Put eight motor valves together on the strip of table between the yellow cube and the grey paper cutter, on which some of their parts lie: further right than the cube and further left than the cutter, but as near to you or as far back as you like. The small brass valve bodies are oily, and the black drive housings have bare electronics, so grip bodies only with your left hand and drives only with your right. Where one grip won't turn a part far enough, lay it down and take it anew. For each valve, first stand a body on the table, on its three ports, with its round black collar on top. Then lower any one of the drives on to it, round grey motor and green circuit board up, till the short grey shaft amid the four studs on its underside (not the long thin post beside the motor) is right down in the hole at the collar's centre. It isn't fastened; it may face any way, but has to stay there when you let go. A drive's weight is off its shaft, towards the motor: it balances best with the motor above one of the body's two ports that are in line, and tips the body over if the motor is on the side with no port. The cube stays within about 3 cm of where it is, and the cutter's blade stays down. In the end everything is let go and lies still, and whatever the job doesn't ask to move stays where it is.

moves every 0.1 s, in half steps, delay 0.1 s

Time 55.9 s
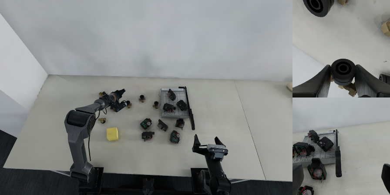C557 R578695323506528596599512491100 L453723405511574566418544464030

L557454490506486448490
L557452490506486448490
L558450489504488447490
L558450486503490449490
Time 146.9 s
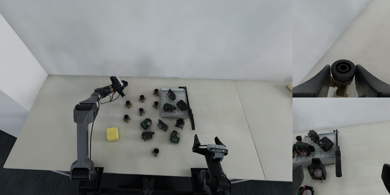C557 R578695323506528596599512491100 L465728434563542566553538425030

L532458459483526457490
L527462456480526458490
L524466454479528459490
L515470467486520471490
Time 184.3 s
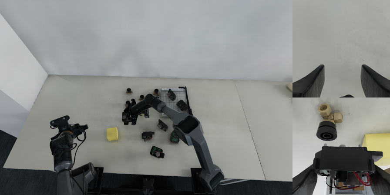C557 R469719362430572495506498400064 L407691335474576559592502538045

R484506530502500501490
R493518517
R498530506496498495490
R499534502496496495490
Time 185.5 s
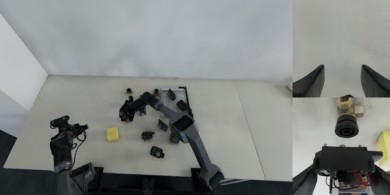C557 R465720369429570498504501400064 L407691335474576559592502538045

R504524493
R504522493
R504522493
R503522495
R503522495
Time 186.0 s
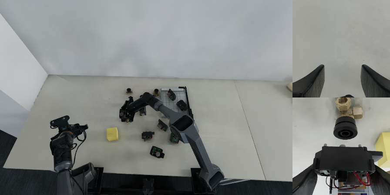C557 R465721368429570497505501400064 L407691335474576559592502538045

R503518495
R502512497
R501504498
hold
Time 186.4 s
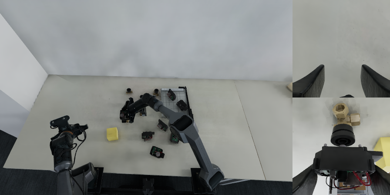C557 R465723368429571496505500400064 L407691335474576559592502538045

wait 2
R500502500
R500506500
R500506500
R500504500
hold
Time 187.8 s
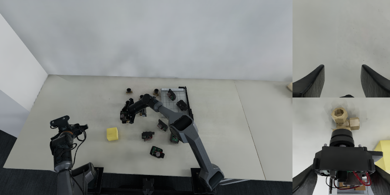C557 R465725367430571496505499400064 L407691335474576559592502538045

R501510498
R500506500
R502504501
R502504501
R500504500
R500504500
R500504500
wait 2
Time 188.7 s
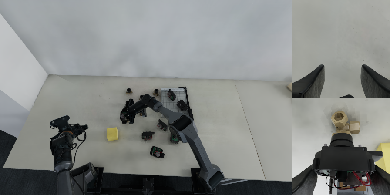C557 R465726367430571496505499400064 L407691335474576559592502538045

hold
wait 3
R503502499501500498516
R503502499501500498516
R501502498501500498511
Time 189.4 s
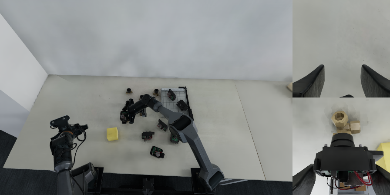C557 R465726368430571496505499400074 L407691335474576559592502538045

hold
hold
hold
R517470500
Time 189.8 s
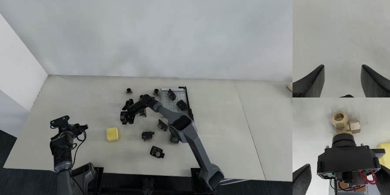C557 R465727367430571495506499400080 L407691335474576559592502538045

R532440500
R543430497509488497500
R553432497520476492500
R551462493526468486510
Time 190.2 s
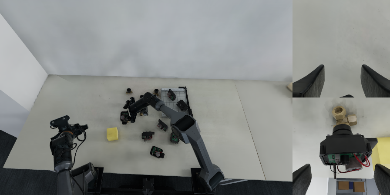C557 R469720367431573496508501400080 L407691335474576559592502538045

R544488489530464484510
R537500489530462484505
R536504490530460484500
R534500492530458484500
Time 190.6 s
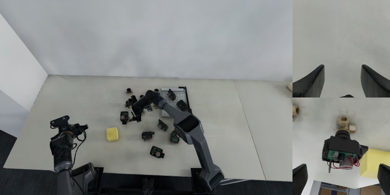C557 R475718366439579495527515405090 L407691335474576559592502538045

R533498491529458486500
R536498490529458486500
R536498490527458485500
R536498493528458483500
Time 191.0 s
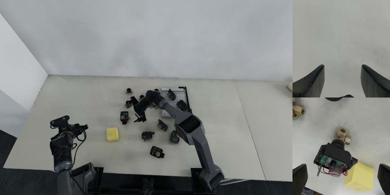C557 R481719365446584495548526417090 L407691335474576559592502538045

R536498493528456483500
R536496493527456482500
R537496496526456483500
R537496496524456482500
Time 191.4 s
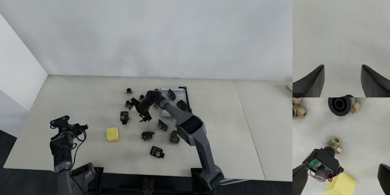C557 R486720366454589497566531431090 L407691335474576559592502538045

R537496496524456482500
R538494494522454481500
R538492497523454480500
R538492497522454478500
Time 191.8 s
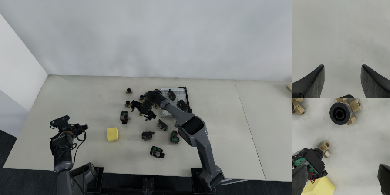C557 R492720366465594499584531456090 L407691335474576559592502538045

R540492498521454480500
R542490499519454479500
R540490501519454479500
R542488502519454479500
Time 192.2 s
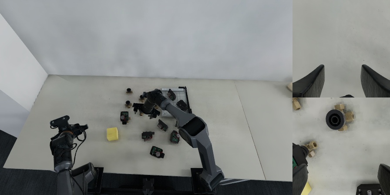C557 R498719366475597502595525481090 L407691335474576559592502538045

R542488502517454478500
R542486502517454478500
R541486504516454477500
R543484505516454477500
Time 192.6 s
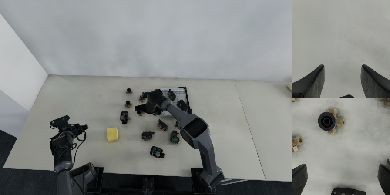C557 R504718368485599507599514506090 L407691335474576559592502538045

R543484505514454476500
R544486503512454475500
R544488503511454473500
R545492504509454472500
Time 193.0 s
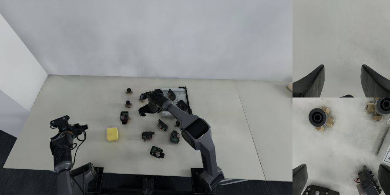C557 R511717369495599512595501531090 L407691335474576559592502538045

R545492504509454472500
R545494504507456471500
R545492504506456470500
R545490504505456472500
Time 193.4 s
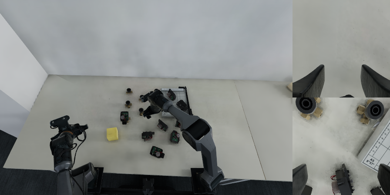C557 R517717370507598517584486553090 L407691335474576559592502538045

R545490504503456471500
R544488506503456471500
R544488506501456469500
R543486505501456469500
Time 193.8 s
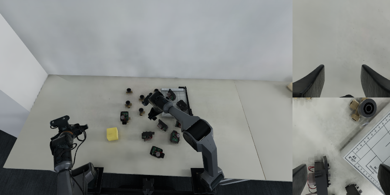C557 R524716371517596521566473570090 L407691335474576559592502538045

R543486505501458469500
R529486503500470478500
R527486503499474480500
R527486503499474480500
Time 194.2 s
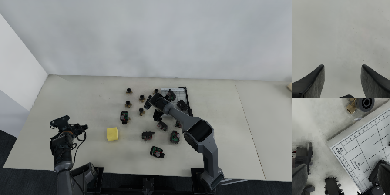C557 R528716372525593525547465581090 L407691335474576559592502538045

R527486503499474480500
R521488502500482486500
R519488501499484487500
R519486501497482486500
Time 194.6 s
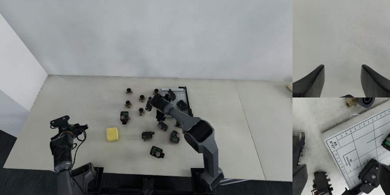C557 R532715373530591528533462587090 L407691335474576559592502538045

R521486502497478483500
R522486503498478482500
R518488502499486487500
R512488501500492493500
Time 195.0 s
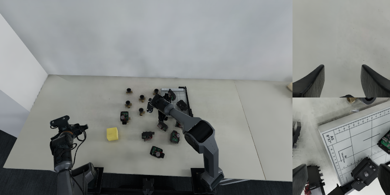C557 R534714374533589531521461590090 L407691335474576559592502538045

R508490498
R507490497
R507492497
R506492499
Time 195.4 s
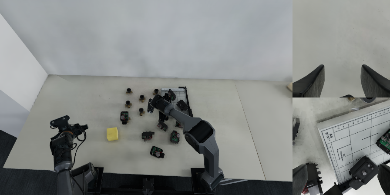C557 R534714374534589531519461590090 L407691335474576559592502538045

R504494498
R503496499
hold
hold
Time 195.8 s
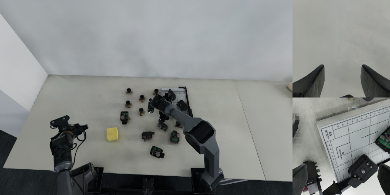C557 R535713373535588531518461590090 L407691335474576559592502538045

R512494503498488489500
R523490506497474479500
R529486507496466471500
R530486508494464469500
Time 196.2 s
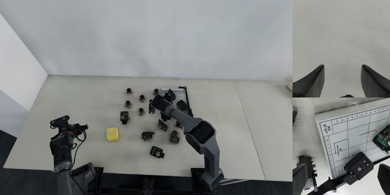C557 R537712374538586533507461592090 L407691335474576559592502538045

R529484510492464468500
R529484510492462468500
R529482510492464466500
R527482511492464466500
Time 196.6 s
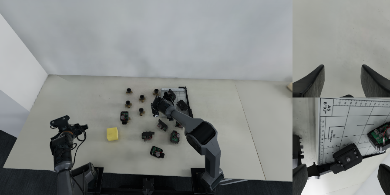C557 R541710375544581538485465592090 L407691335474576559592502538045

R524482511492464466500
R524480511490464464500
R524480511490466464500
R524480511490466464500
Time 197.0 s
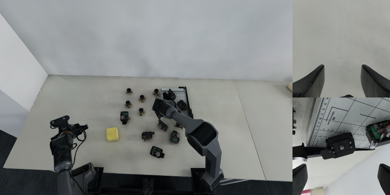C557 R546707377551573545457476587090 L407691335474576559592502538045

R522494510490478472500
R519506511493488478500
R518514510496494485500
R516520508495498487500
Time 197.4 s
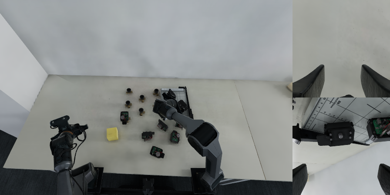C557 R548705379555567550443487581090 L407691335474576559592502538045

R517522507493498488500
R519522508495500489500
R519520508495500489500
R517520507497500491500
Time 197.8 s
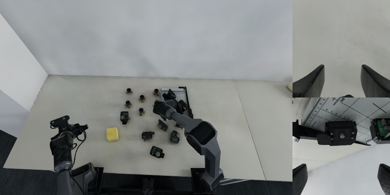C557 R550706380557565550441491580090 L407691335474576559592502538045

R514516505497500493500
R511514502
R506512502
R506512502
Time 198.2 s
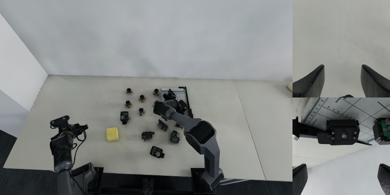C557 R551707380559564550440493580090 L407691335474576559592502538045

R506512502
R506512502
R504510501
R502506501
hold
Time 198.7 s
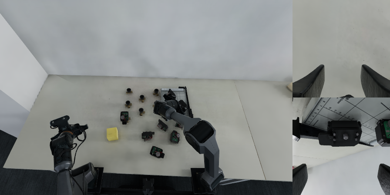C557 R552708380560564549440495580090 L407691335474576559592502538045

hold
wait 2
R511524512497504498500
R522548522494510494500
R518540520496508495500
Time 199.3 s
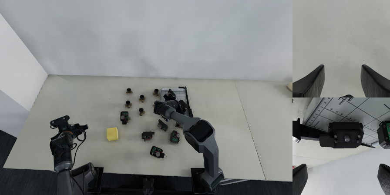C557 R553710380560564548441496580090 L407691335474576559592502538045

R518538520499506497500
R517532521
R518532524504504501500
R515530520
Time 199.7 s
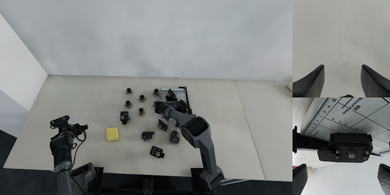C557 R557718383565563543444501583090 L407691335474576559592502538045

R509518516
R505514513
R505512511
R506514509
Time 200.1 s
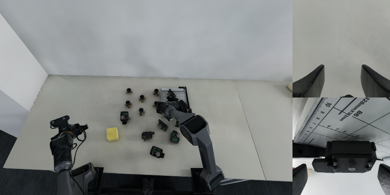C557 R560723385565562543445500584090 L407691335474576559592502538045

R506514509
R506512506
R507512504
R507514504
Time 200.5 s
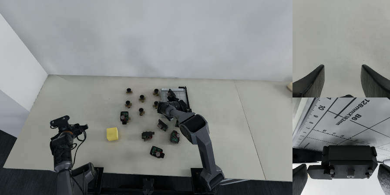C557 R561725387565562543445499584090 L407691335474576559592502538045

R505512503
R503506502
hold
hold
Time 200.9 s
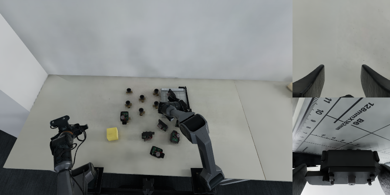C557 R562726387565562543445499584090 L407691335474576559592502538045

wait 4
R500500500500500500476
R500500500498500499476
R500500500500500500487
R500500500500500500487
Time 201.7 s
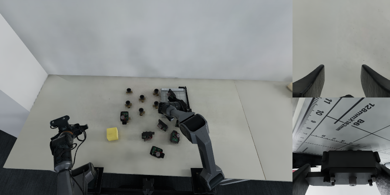C557 R562727387565562543445499584080 L407691335474576559592502538045

R500500500500500500487
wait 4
R506468502502502501490
R511436505505502503490
R536422515517506514490
R559420523529512525490
R574434523535514531490
R576446523536514532490
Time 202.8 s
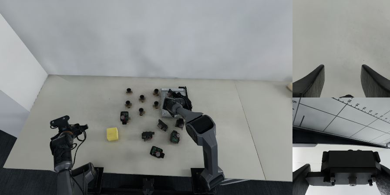C557 R569717389561564546449488585080 L407691335474576559592502538045

R573448518538512533490
R569448515540512534490
R567446509539512536490
R565446503539512536490
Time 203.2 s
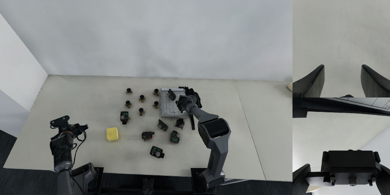C557 R582710392554565553461463585080 L407691335474576559592502538045

R563446496539510536490
R562446491539510536490
R556448485539510536490
R553450478538510537490
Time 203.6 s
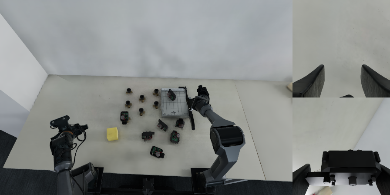C557 R594704390546564561477442578080 L407691335474576559592502538045

R553470471531512540490
R555490465526512544490
R549518463517510543490
R542534463512510539490
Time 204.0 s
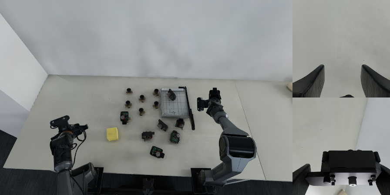C557 R606702383538564567498429570080 L407691335474576559592502538045

R529532471508508534490
R524534468507510536490
R523538462508510539490
R517530471506508533490
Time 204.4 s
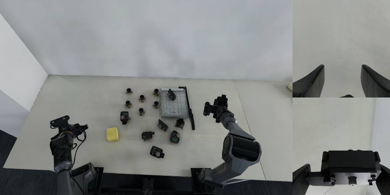C557 R613709376529569566516428568080 L407691335474576559592502538045

R512532467506510538490
R510536461504512541490
R505538450505514547490
R503538446505516549490
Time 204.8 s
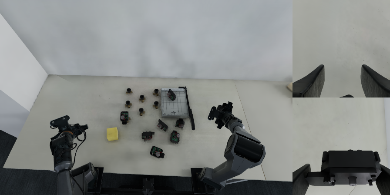C557 R616716368520573565535432565080 L407691335474576559592502538045

R496530449510516550490
R491526453510518550490
R484518456511518548490
R483512457512518549490
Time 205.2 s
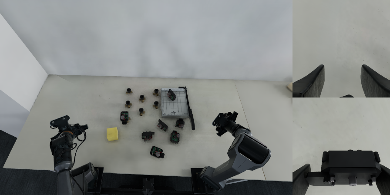C557 R617722359508575566556442559080 L407691335474576559592502538046

R479506459514518548490
R477500463515518549490
R475494466516518547490
R474490468516518547490
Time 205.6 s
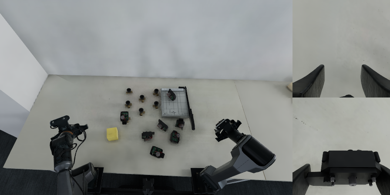C557 R615725350496571570578458547080 L407691335474576559592502538046

R471484471518518548490
R472480474518518548490
R472474477521518548490
R471470478522518546490
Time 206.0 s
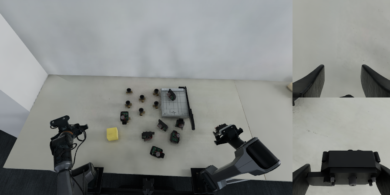C557 R612723344488564576591477534080 L407691335474576559592502538046

R473484482523518544490
R477496484523518542490
R486518493517512528490
R496526502513506513490
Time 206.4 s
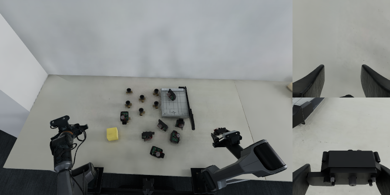C557 R609724339482553583597497523080 L407691335474576559592502538046

R503528507511504502490
R503524507507504500490
R504518508507504500490
R504512508507502500490
